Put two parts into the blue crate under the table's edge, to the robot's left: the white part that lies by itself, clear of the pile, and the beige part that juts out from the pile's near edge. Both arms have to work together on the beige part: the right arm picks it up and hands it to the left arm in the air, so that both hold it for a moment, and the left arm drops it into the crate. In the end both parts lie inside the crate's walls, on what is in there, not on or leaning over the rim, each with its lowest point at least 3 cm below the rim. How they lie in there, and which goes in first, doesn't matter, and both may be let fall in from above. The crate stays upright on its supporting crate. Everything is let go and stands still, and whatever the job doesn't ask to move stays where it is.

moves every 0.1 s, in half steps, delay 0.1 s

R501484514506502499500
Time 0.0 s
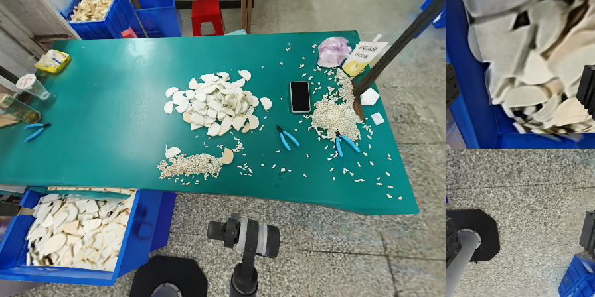C565 R493674251501600497600499491080e496653185 L278674271500600497599500490080e272654205

R496474528512500499500 L498496500
R497452554522502496500 L498496500
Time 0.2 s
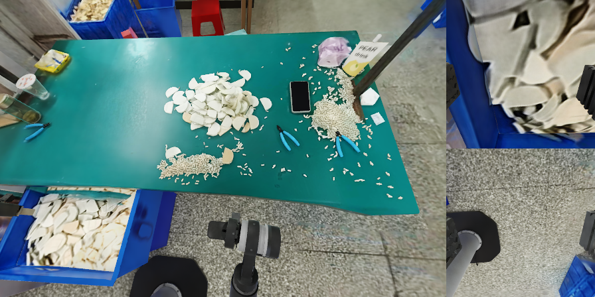C565 R493672252501600500600499490080e496653186 L278674271500600497599500490080e272654205

R496438575528504496500
R494434597534504495500
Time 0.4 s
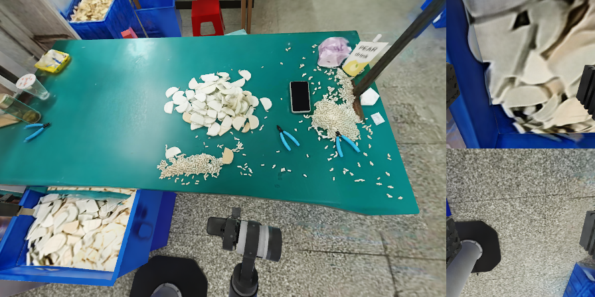C565 R494666259503600508599498488080e496651189 L278674271500600497599500490080e272654205

R493438611538504495500e497474536
R490450617538504497494e496478528
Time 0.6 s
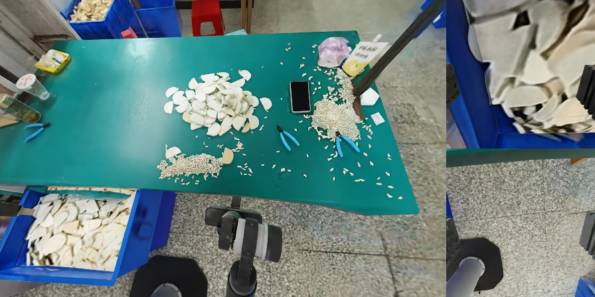C565 R494659270506597522599497485080e495648193 L278674271500600497599500490080e272654205

R494464621536504495494
R490480623536504495492
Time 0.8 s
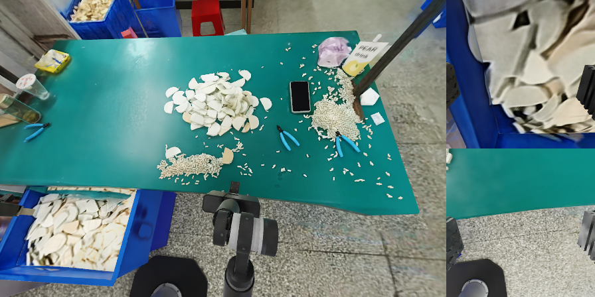C565 R494653283508593536598498483077e495646196 L278674271500600497599500490080e272654205

R485492626534504495493
R484504624534504495492
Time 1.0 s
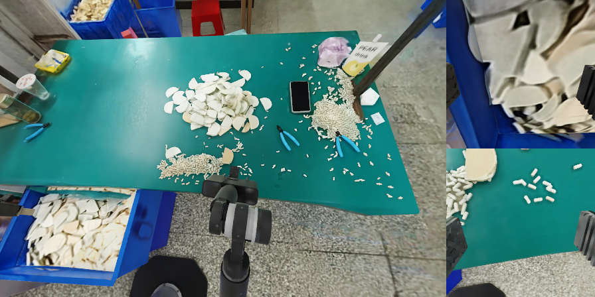C565 R495650297512587549598498480072e493645198 L278674271500600497599500490080e272654205

R484506624534502495493
R484538592524502496495
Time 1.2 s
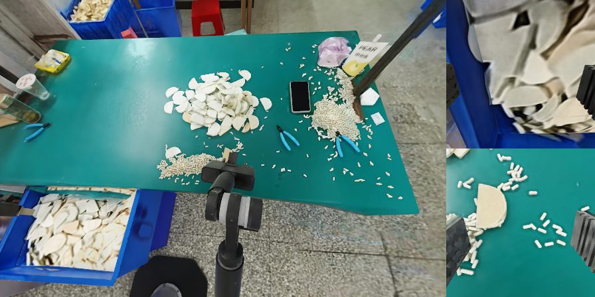C565 R494650310515579560597499478067e490645199 L278674271500600497599500490080e272654205

R483570560512500499500
R484572527
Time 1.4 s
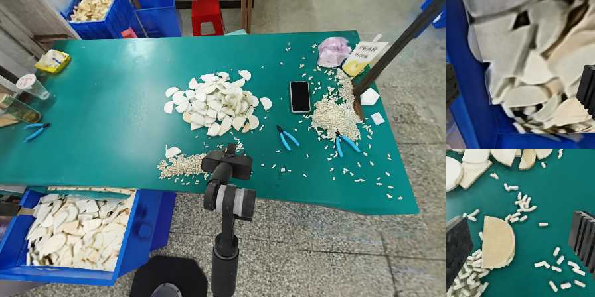C565 R494653320516573566597500476064e487645199 L278674271500600497599500490080e272654205

R488558505
R490534499
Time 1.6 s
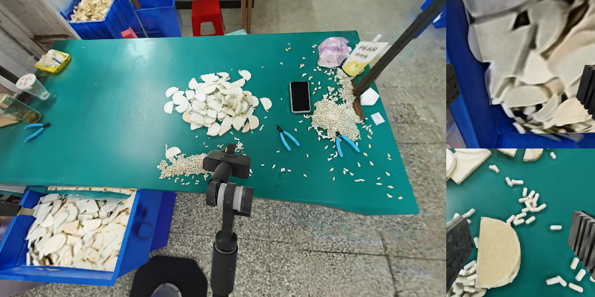C565 R493660322516573567597500477064e486647197 L278674271500600497599500490080e272654205

R492514497
R492508499
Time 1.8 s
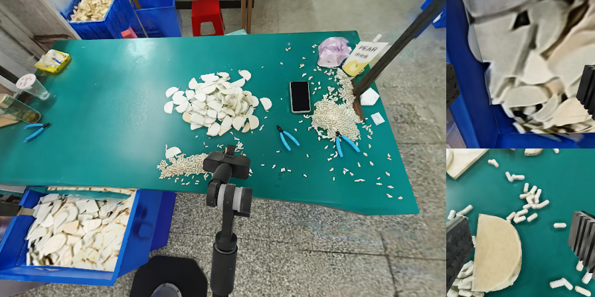C565 R493661322516573567597500477064e486647196 L278674271500600497599500490080e272654205

R492508501
R492508501
R492506499
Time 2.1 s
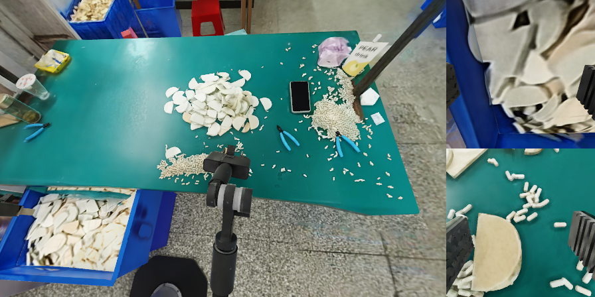C565 R493662322516573567597500477064e486647196 L278674271500600497599500490080e272654205

R496504498
R498504500
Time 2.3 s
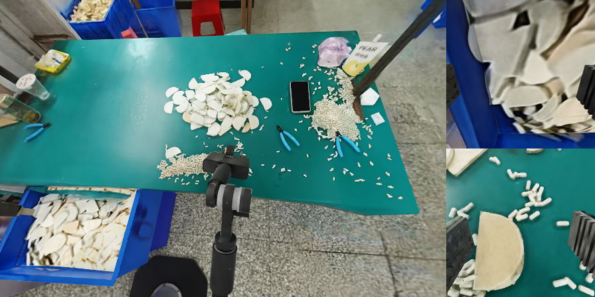C565 R492662322516573567597500477064e486647196 L278674271500600497599500490080e272654205

hold
hold
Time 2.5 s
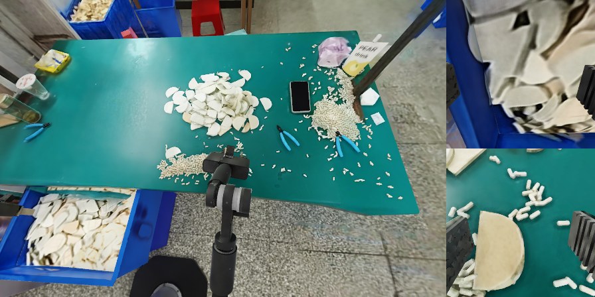C565 R492662322516573567597500477064e486647196 L278674271500600497599500490080e272654205

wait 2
R488508505
R477516510
R477520510
